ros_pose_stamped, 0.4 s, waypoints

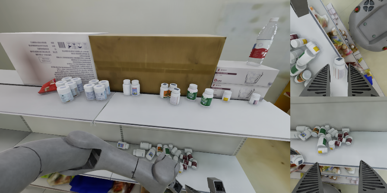R 351 -258 130, 67 1 -74, -1 -100 -2, 119. L 399 -55 89, 28 2 -96, -75 63 -21, 55. Base. Camera 59 24 855, 86 0 -50, 0 -100 0
right_pose: {position: {x: 0.3514, y: -0.2576, z: 0.1302}, orientation: {x: -0.934, y: 0.007, z: -0.358, w: 0.010}}
right_gripper: {position: 0.1185}
left_pose: {position: {x: 0.3992, y: -0.0547, z: 0.0887}, orientation: {x: -0.429, y: 0.892, z: -0.054, w: 0.132}}
left_gripper: {position: 0.0552}
base: {forward: 0.0000, left: 0.0000, turn_left: 0.000}

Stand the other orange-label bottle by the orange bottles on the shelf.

right_pose: {position: {x: 0.3513, y: -0.2575, z: 0.1300}, orientation: {x: -0.934, y: 0.007, z: -0.358, w: 0.010}}
left_pose: {position: {x: 0.4108, y: -0.0547, z: 0.0243}, orientation: {x: -0.431, y: 0.892, z: -0.052, w: 0.130}}
left_gripper: {position: 0.0564}
base: {forward: -0.0001, left: 0.0001, turn_left: 0.000}
